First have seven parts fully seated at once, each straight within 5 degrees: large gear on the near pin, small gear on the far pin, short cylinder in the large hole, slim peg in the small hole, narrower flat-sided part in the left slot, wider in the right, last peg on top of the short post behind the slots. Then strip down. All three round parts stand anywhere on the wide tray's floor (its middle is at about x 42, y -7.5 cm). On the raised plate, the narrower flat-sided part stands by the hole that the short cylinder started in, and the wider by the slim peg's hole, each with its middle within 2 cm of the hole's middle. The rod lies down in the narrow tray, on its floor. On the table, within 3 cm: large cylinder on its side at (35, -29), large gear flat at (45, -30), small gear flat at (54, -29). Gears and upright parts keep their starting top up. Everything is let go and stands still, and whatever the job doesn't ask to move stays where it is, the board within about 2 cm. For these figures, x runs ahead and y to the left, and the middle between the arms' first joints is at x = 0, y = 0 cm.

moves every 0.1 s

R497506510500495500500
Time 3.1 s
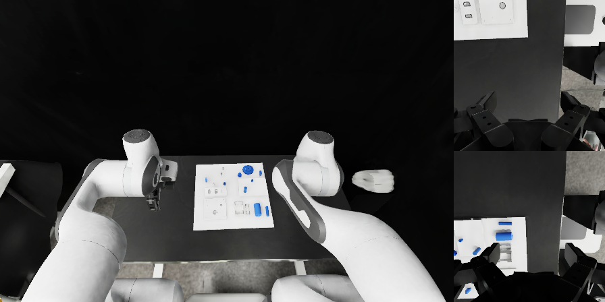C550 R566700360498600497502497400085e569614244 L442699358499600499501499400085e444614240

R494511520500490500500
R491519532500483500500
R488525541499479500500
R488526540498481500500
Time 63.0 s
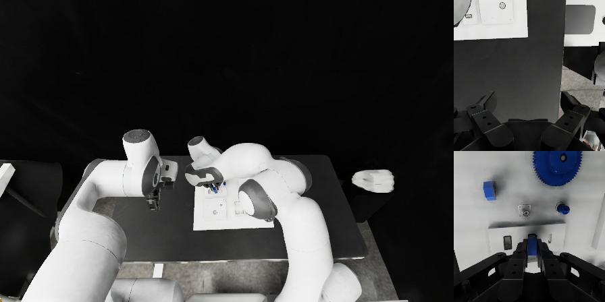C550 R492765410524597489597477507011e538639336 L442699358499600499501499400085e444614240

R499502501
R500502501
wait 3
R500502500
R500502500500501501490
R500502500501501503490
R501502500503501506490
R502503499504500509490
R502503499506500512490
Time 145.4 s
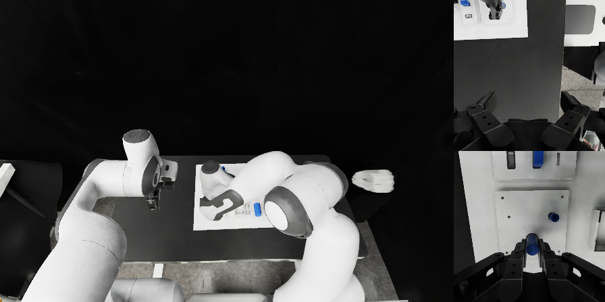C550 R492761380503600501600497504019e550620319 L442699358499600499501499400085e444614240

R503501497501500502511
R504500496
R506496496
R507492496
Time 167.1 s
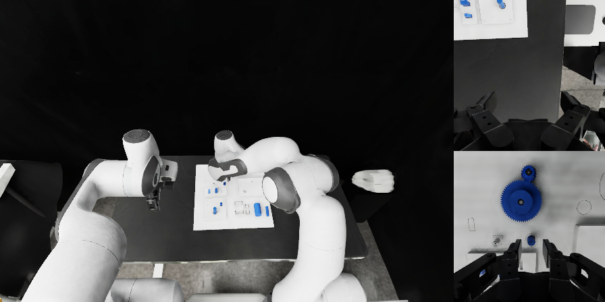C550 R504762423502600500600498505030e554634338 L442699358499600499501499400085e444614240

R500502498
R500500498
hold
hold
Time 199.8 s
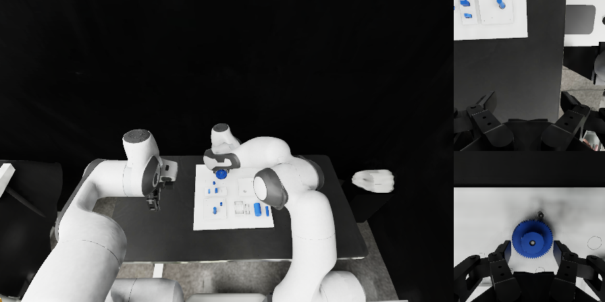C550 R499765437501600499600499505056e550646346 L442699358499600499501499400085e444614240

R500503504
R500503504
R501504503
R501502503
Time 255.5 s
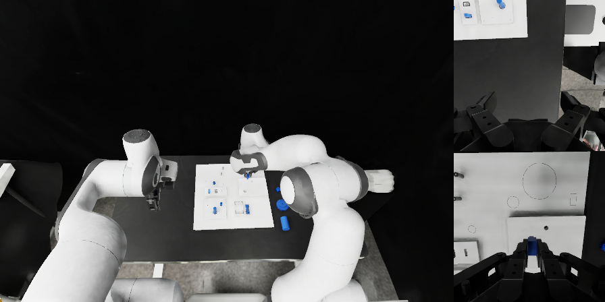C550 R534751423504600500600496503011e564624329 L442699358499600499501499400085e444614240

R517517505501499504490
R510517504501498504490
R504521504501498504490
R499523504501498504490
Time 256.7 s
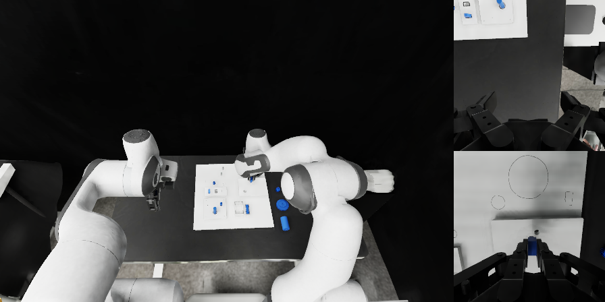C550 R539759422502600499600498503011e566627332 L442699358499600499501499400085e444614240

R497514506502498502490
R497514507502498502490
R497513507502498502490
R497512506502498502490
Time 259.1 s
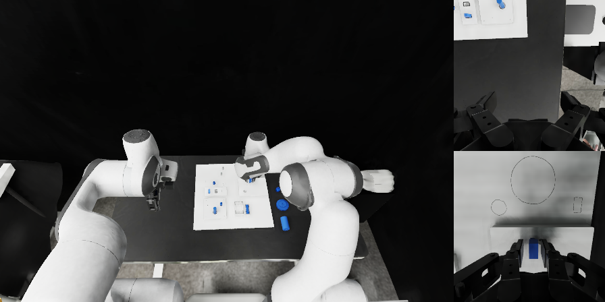C550 R537764424500600500600500505025e566630336 L442699358499600499501499400085e444614240

R501494499
R501494498
R501495497
R501496496
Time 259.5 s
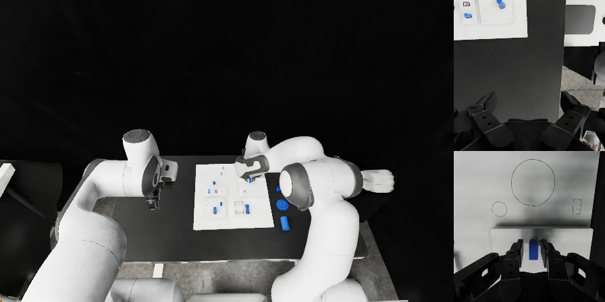C550 R537764425500600500600500505025e566630336 L442699358499600499501499400085e444614240

R501496496
R501492496
R501488496
R500483496
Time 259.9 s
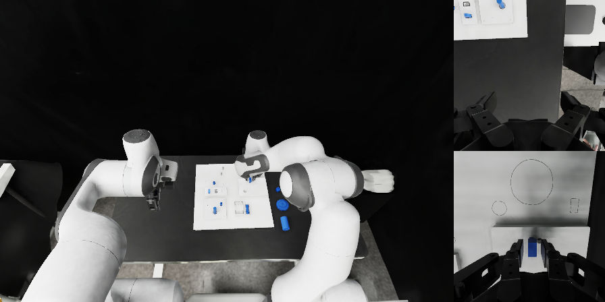C550 R538762425500600500600500504025e566629334 L442699358499600499501499400085e444614240

R500481495
R499477495
R499475494
R486479491
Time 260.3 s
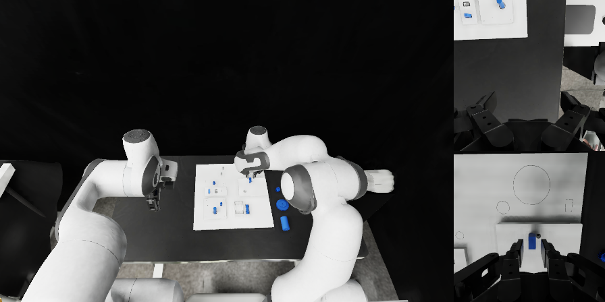C550 R537755425501600500600499504025e565627332 L442699358499600499501499400085e444614240

R473484489
R461492486500500500512
R453499484500501500512
R451502484500502500511
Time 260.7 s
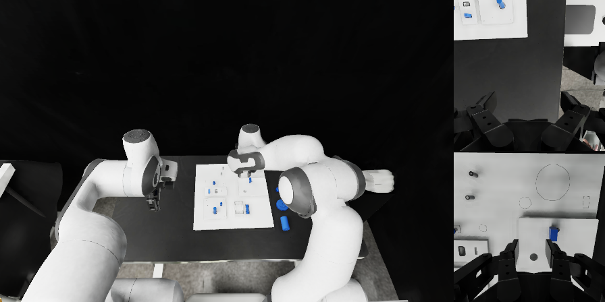C550 R529752423500600500600500506036e563625329 L442699358499600499501499400085e444614240

R465503487
R467503488
R467504489
R461504489
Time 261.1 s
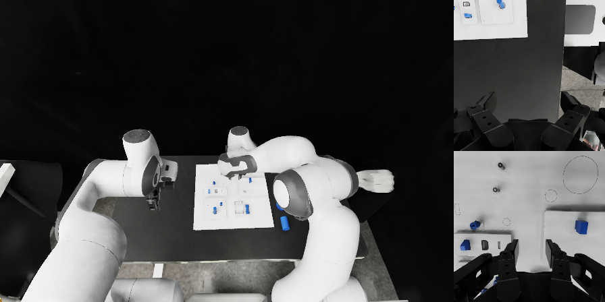C550 R515751418500600500600500507037e559625329 L442699358499600499501499400085e444614240

R469504492
R465504493
R464504494
R458505495
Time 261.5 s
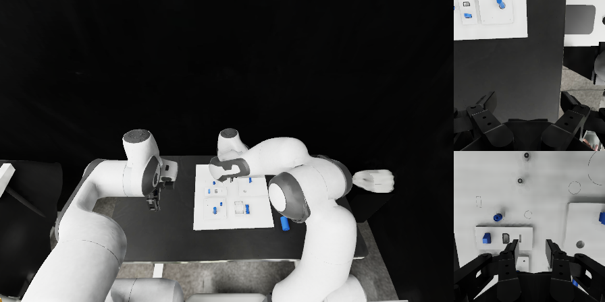C550 R504751414499600499600501506037e555625328 L442699358499600499501499400085e444614240

R467506498
R464507499
R462509500
R458510500
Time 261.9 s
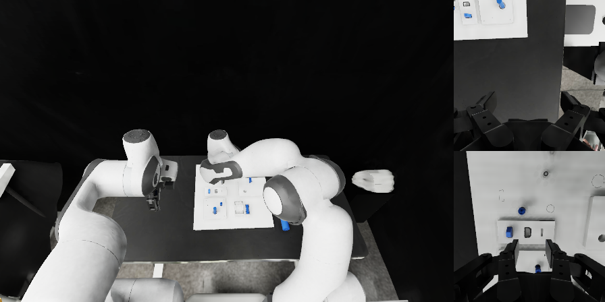C550 R493750411499600499600501506037e551626328 L442699358499600499501499400085e444614240

R460518501
R466525502
R479525505
R489525508
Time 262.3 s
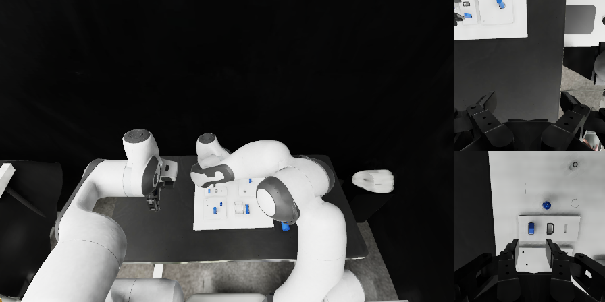C550 R484753408499600498600501506037e548628330 L442699358499600499501499400085e444614240

R496522510502502499500
R499521511503502499500
R499520511503502499500
R499521510503502499500
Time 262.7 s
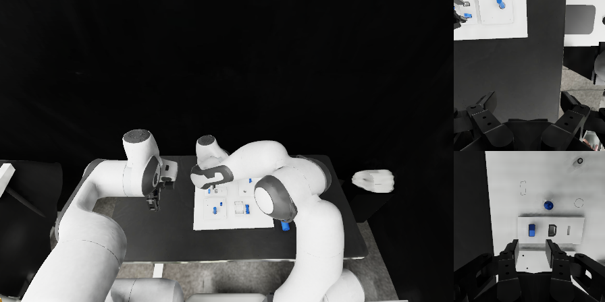C550 R484757408500600497600500506037e547630331 L442699358499600499501499400085e444614240

R498521510503502499500
R498522510504502499500
R498522510504502500500
R497519509504501500500
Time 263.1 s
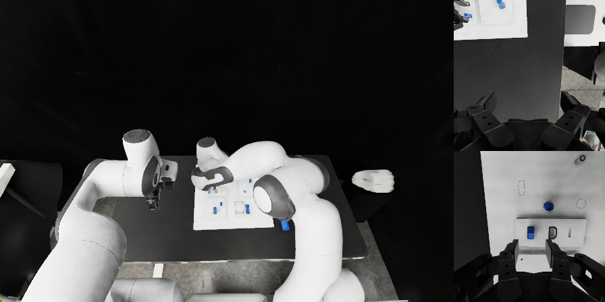C550 R484760408500600497600500506037e546632333 L442699358499600499501499400085e444614240

R498519508503501500500
R498518507503501499500
R498516508503501499500
R498517508504501500500
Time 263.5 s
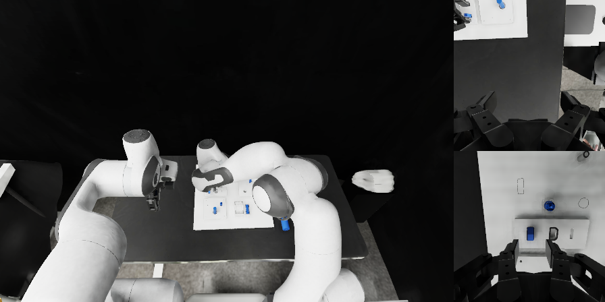C550 R484762407500600497600500506037e546633334 L442699358499600499501499400085e444614240

R498517508504502500500
R498516508504502500500
R499514507503502499500
R498512507503501499500
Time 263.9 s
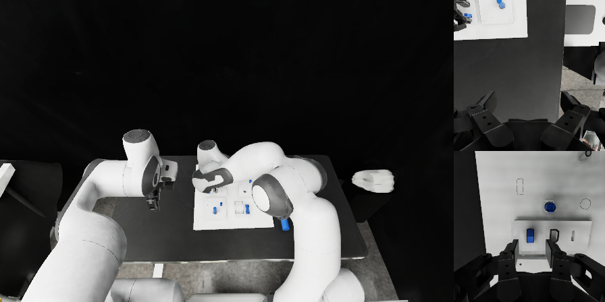C550 R485764407500600497600500506037e546633334 L442699358499600499501499400085e444614240

R498510507504501499500
R498510507504501500500
R498510507504502500500
R498510505
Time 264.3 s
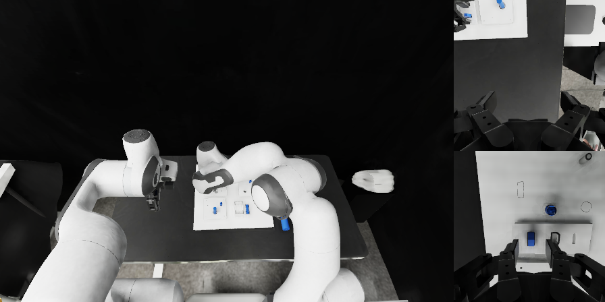C550 R484765409500600499600500505037e546634335 L442699358499600499501499400085e444614240

R499508503
R499504502
hold
R500497502
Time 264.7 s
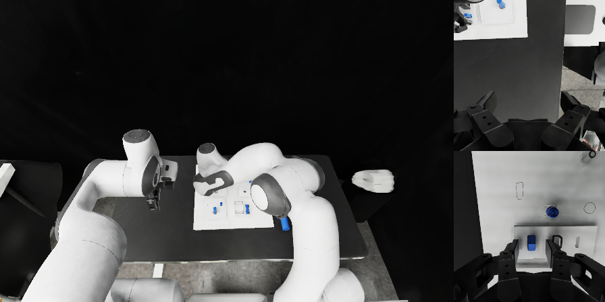C550 R484767409500600500600500504037e545635336 L442699358499600499501499400085e444614240

R500497502
R500497501
R501498500
hold
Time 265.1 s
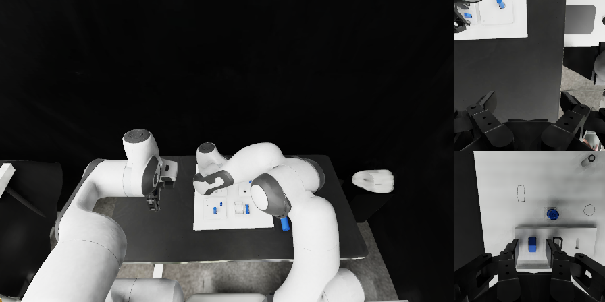C550 R484767410500600501600500504037e545635336 L442699358499600499501499400085e444614240

R501499498
R501499498
R501499498
R501499498
R501499498
R501499498
R501499498
R501499498
R501499498
R501499498
R501499498499500499463
R501499499499500499463
R501499499500500500465
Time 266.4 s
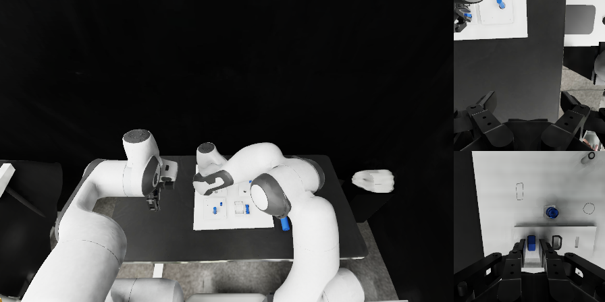C550 R484767409501600500600499504014e545635336 L442699358499600499501499400085e444614240

R500498501500500500481
R500498501500500500491
R500499501500500500491
R500499501500500500491
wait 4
R500497500
R500494500
R501490500
R501487499
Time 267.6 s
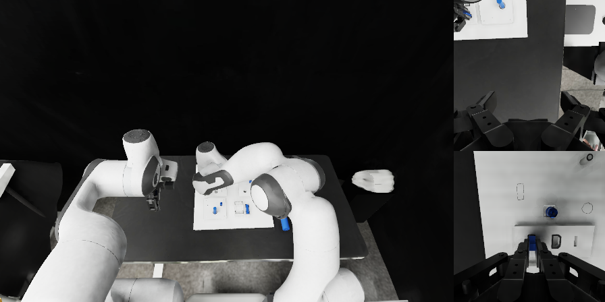C550 R484765409501600500600499505009e545634335 L442699358499600499501499400085e444614240

R501484499
R501482499
R501478498
R500476496
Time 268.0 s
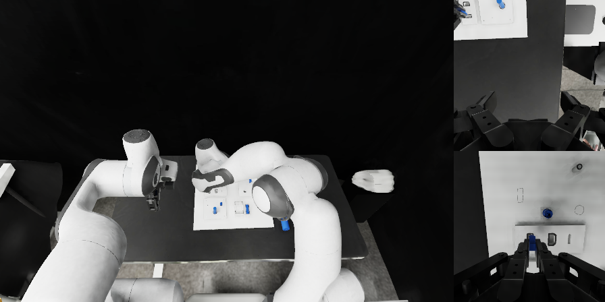C550 R484760410502600502600498505009e546632333 L442699358499600499501499400085e444614240

R510474494
R520472493
R534480492498500503491
R545488490498499503491
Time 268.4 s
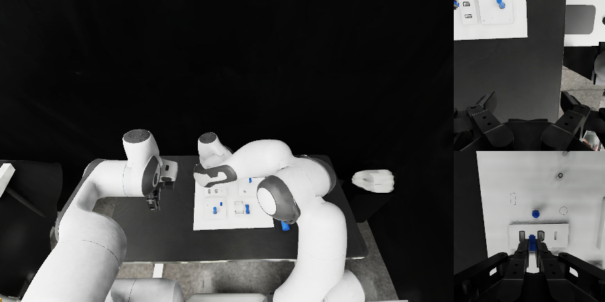C550 R490752411503600502600497503009e549628329 L442699358499600499501499400085e444614240

R549497488498499503491
R549501487498499503491
R546503488499499504491
R543502489500498504491
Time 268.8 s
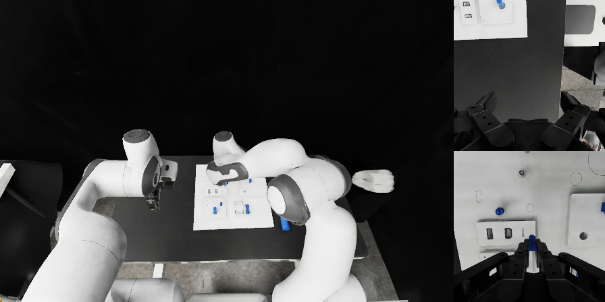C550 R506751411503600500600497503009e555624326 L442699358499600499501499400085e444614240

R543501490500498504491
R544501490501499504491
R544500491501499504491
R539508492501499504491
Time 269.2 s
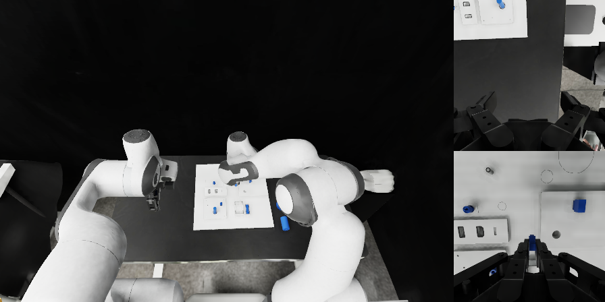C550 R520751410503600500600497503009e560621324 L442699358499600499501499400085e444614240

R531514492501499503491
R523518493501499503491
R512515494501498503491
R504516496501498503491
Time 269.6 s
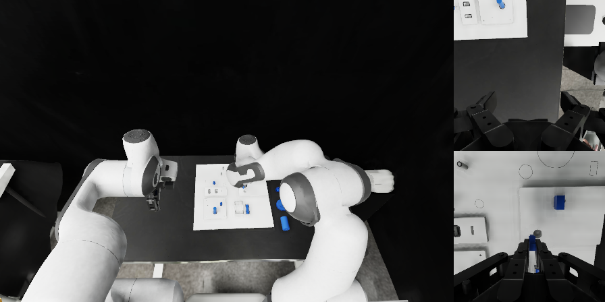C550 R528755409503600500600497503009e562620323 L442699358499600499501499400085e444614240

R500517498501498503491
R498517500501498503491
R498519501501498503491
R498519502501498503491
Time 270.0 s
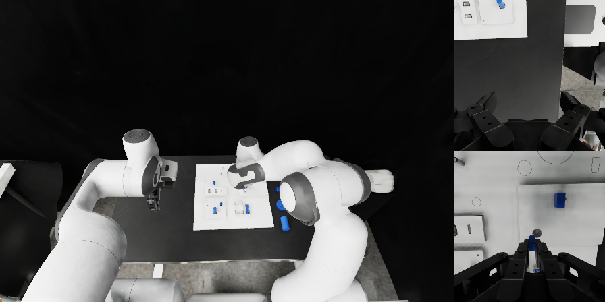C550 R528756408502600500600498503009e562621324 L442699358499600499501499400085e444614240

R498519502501498503491
R498519502501498503491
R498517502501498502491
R498516502502498502491
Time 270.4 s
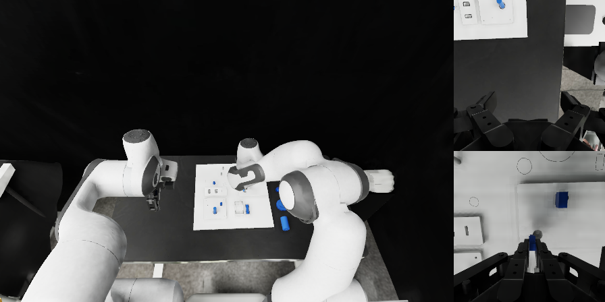C550 R528759408502600499600498503009e562622325 L442699358499600499501499400085e444614240

R498515503502498502491
R498515503502498502491
R498514502501498502491
R498514502501498501491
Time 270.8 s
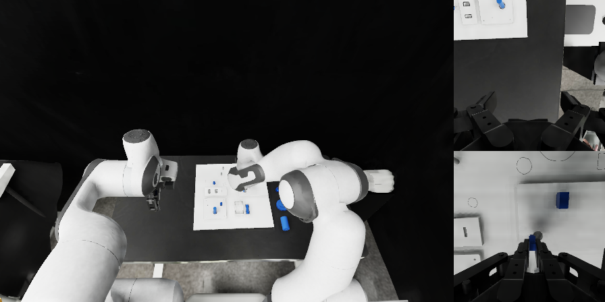C550 R528760408501600500600499502009e562622326 L442699358499600499501499400085e444614240

R497513502501498501491
R497512503502498501491
R497511503502498502491
R497510503502498502491
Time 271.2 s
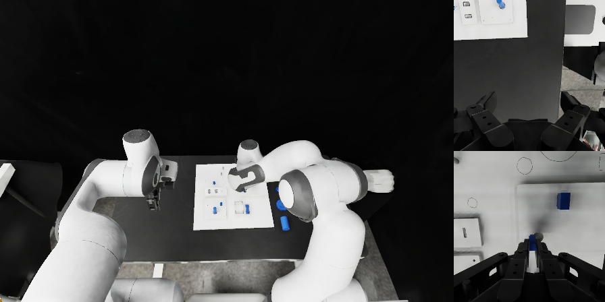C550 R528761409501600500600499503009e562623326 L442699358499600499501499400085e444614240

R498510501
R499507500
R500504500
hold
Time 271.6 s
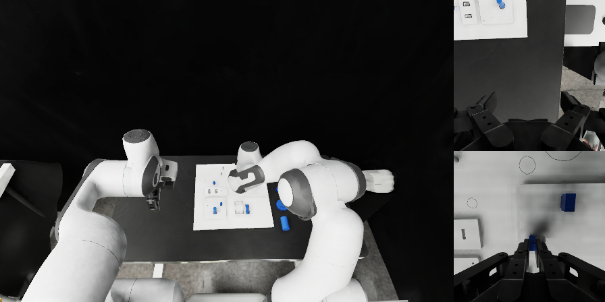C550 R527763409500600501600500504009e562624328 L442699358499600499501499400085e444614240

hold
hold
hold
R500500500500500500514
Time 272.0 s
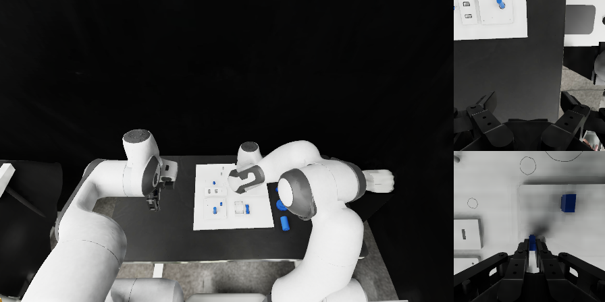C550 R527763409500600501600500504009e562624328 L442699358499600499501499400085e444614240

R500500500500500500513
R500500500499500500513
hold
hold
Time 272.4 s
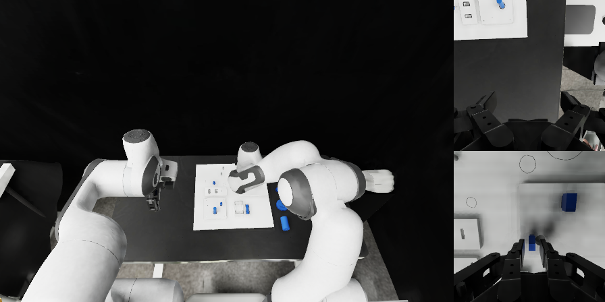C550 R527764409500600501600500505022e562624328 L442699358499600499501499400085e444614240

R500498501
R500497501
R500497501
R500497501
R500497501
R500498501
R500494499
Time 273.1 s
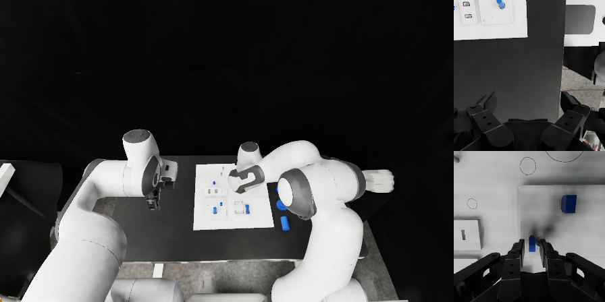C550 R527763409500600501600500505022e562624328 L442699358499600499501499400085e444614240

R500490498
R500485497
R500479496
R500473495
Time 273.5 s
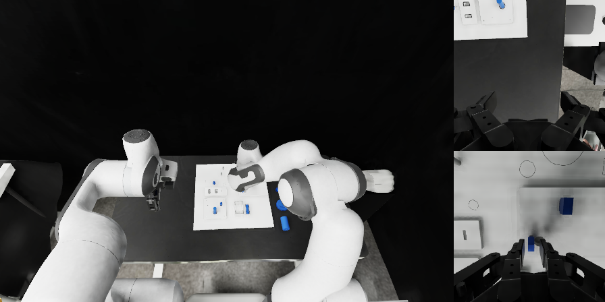C550 R528761410500600501600500505022e562623327 L442699358499600499501499400085e444614240

R500468494
R492471497500505501500
R484477500500510501500
R472485504500517501518
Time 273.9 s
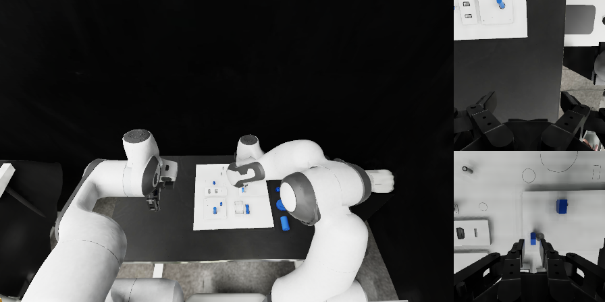C550 R526754411500600502600500501023e562621323 L442699358499600499501499400085e444614240

R463493507499523501518
R456497510499526501517
R453501514499527501500
R453505517498527501500
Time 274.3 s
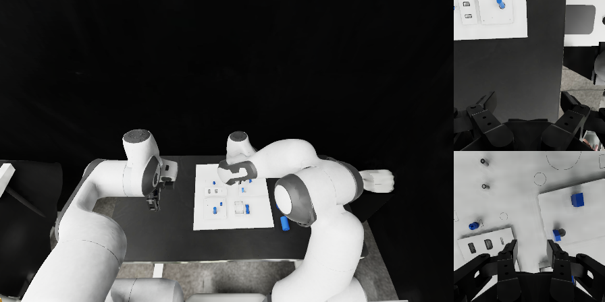C550 R514751413501600502598500479040e558622324 L442699358499600499501499400085e444614240

R455507519498528501500
R456508520498528501500
R456508520499528501500
R456507519499528501500
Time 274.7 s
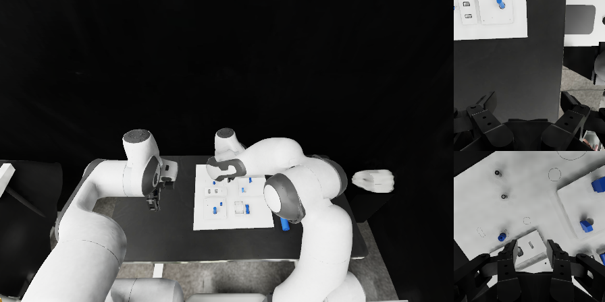C550 R502751417501600502589500455040e552626329 L442699358499600499501499400085e444614240

R456507519499527501500
R462510516498523501500
R468513514498520500500
R480516510498514500500
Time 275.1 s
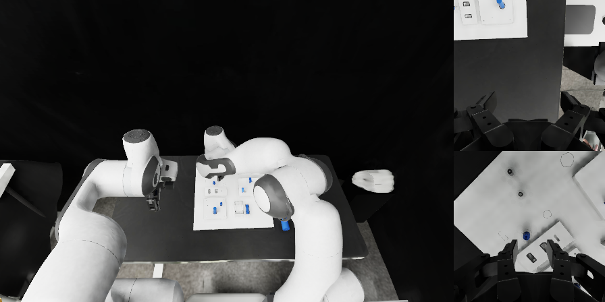C550 R491753421501600501578500438040e547631333 L442699358499600499501499400085e444614240

R489518507499509500500
R494518504499506501500
R497516503499505501500
R496515502500504501500
